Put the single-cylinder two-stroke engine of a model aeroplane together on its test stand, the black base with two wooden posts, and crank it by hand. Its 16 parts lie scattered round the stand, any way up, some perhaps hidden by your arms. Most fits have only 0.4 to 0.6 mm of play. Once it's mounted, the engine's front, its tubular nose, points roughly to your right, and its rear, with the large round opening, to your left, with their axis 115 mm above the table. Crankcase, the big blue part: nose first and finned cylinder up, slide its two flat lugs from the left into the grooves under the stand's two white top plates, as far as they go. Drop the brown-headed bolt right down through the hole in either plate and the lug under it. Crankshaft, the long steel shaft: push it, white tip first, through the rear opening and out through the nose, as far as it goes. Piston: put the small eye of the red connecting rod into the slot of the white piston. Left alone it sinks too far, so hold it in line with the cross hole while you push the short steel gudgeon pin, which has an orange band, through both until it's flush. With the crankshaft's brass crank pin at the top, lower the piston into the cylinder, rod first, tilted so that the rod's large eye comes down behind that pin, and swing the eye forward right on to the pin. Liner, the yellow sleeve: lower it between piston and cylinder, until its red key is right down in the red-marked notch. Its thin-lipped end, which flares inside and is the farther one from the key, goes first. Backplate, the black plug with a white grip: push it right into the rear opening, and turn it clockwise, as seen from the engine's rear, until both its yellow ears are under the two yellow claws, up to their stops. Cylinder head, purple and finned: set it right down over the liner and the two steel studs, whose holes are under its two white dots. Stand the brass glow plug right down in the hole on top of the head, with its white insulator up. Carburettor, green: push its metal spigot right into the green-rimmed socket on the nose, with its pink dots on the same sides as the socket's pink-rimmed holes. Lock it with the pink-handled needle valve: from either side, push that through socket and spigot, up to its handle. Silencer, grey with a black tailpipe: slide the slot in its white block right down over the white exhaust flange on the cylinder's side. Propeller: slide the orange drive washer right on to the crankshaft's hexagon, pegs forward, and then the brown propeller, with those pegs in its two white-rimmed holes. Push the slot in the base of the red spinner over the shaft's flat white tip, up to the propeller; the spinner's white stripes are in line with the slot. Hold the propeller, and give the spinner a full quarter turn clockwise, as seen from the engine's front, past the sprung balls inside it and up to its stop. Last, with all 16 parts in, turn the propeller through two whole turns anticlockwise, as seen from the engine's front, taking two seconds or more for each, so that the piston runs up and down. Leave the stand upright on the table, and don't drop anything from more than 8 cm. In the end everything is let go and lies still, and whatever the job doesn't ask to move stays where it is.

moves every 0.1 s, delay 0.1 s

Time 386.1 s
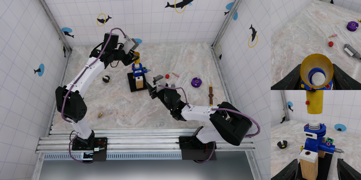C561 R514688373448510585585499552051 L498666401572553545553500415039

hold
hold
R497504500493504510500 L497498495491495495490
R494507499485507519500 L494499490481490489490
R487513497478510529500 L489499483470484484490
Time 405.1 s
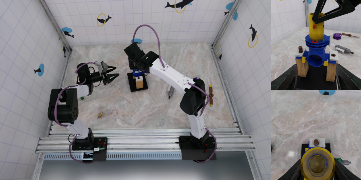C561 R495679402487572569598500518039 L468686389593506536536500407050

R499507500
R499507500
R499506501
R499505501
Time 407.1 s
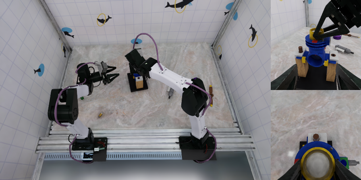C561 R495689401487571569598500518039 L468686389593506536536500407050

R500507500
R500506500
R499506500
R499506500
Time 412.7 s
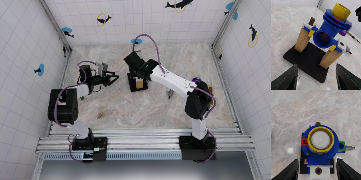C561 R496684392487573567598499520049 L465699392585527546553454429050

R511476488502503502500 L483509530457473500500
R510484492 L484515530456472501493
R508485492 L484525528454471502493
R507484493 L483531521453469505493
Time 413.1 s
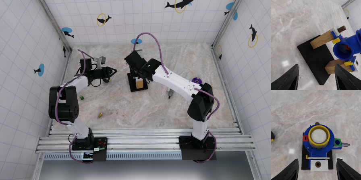C561 R497680390487572568598500519049 L460702403572548551567433468045

R507484493 L482531515454468506500
R506484494503501502500 L479527508456467509495
R504486496 L477526503457467511500
R503494498 L474523495457466514494
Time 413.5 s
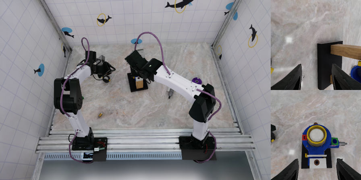C561 R498676388487571569598501518049 L455712409553573543573435519038

R501503500 L473521489458465516500
R499508500 L471517481460465519494
R499508500 L469513475461465522500
R499508500 L469507476467468524495
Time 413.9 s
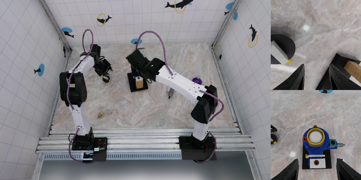C561 R499674388486570570598502517049 L449717410531592525568460562031

R499508500 L470502479471470524500
R499507501 L475498484479476521500
R499504501 L480496488485481517500
R498503501 L485497487490488512500
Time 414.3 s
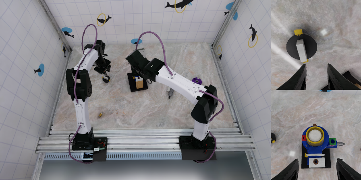C561 R499675388487570570598501517049 L443719409508599508554489583027

R498503501 L489498489493492508500
R498503501 L492498491495495505500
R499503501 L494498494496497504500
R499503501 L495498496497498503500
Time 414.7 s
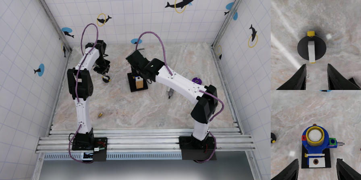C561 R499675388487570570598501518049 L441718407501600503548496587027

R499503501 L496498497497499503500
R498502502 L497499497498499502500
R498501502 L498500497
R498501502 L499500497
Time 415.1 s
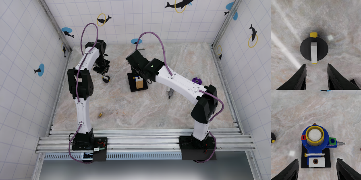C561 R499675388487571570598501518049 L440718406499600502547499588027

R499500501
R499499501
R499498501
R499498501
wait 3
L500508501
L500515502
L501519503
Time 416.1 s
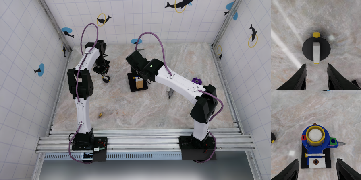C561 R499676388487571569598501518049 L439719405498600500547501588027

L501519507503500499500
L501518509504500499500
L502515510505500499500
L502511510505500499500
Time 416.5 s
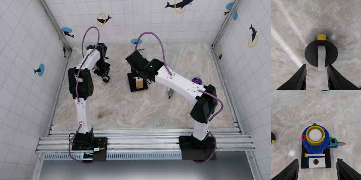C561 R499676388487571569598501518049 L439724404498600498547503588027

L501510509504500499500
L501509507503500499500
L501510506
L501509505
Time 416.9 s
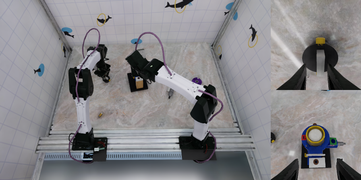C561 R499676388487571569598501518049 L439726404498600499547502588027

L501507506
L501505507
L501503507
L501503506
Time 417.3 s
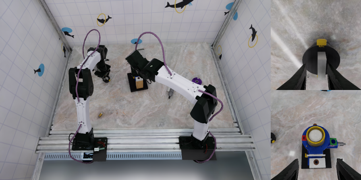C561 R499675388487571570598501518049 L439727404498600499547502588027

L501504506
L501503505
L501502504
L500502502
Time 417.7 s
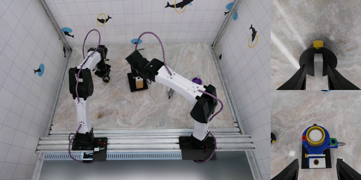C561 R499675388487571570598501518049 L439728405498600501547500588027

L500501500
hold
hold
hold
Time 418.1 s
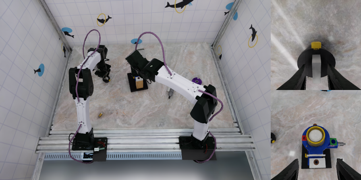C561 R499675388487571570598501518049 L439728406499600502547499588027

L500500499499500500494
L500500499499500500494
L500500500499500500488
L500500500499500500488
L500500500499500500490
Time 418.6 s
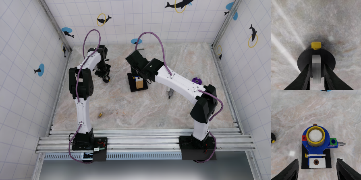C561 R499675388487571570598501518049 L439728406499600501547499588015

L500499500500500500493
L500498500500500500494
L500498500500500500495
L501498500500500500495
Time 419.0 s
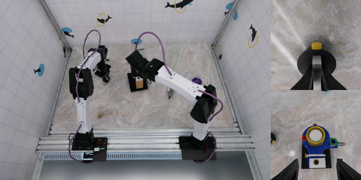C561 R499675388487571570598501518049 L439729406499600501547500588010

L500498500500500500504
L500498500
L500498500
hold
hold
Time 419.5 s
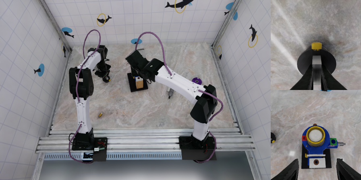C561 R499675388487571570598501518049 L439728406499600501547500588010

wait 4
L499487492497500500500
L498474484493500501500
L501460496498502499500
L505452508504504497500
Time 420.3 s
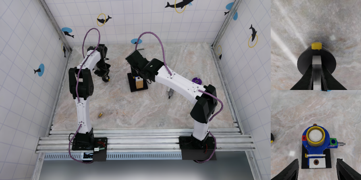C561 R499675388487571570598501518049 L439724405498600499547502588010

L512462524512509493500
L518476533516515490500
L525497540520524486500
L531505552527531483500
